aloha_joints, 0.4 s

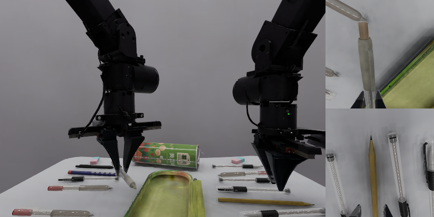R joints 18 106 57 -38 1 112, 294 -210 46, 0 0 -100, -100 9 0, 22. L joints -37 116 77 -48 -1 -68, 295 77 68, -1 -2 -100, 51 -86 1, 10. Camera -28 -8 190, 100 2 -3, 2 -100 -1
[-0.638, 2.017, 1.339, -0.837, -0.011, -1.186, 0.11, 0.312, 1.849, 0.997, -0.655, 0.019, 1.962, 0.25]

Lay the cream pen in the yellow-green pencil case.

[-0.758, 2.144, 1.501, -0.874, -0.034, -0.668, 0.00, 0.312, 1.849, 0.997, -0.655, 0.019, 1.961, 0.24]
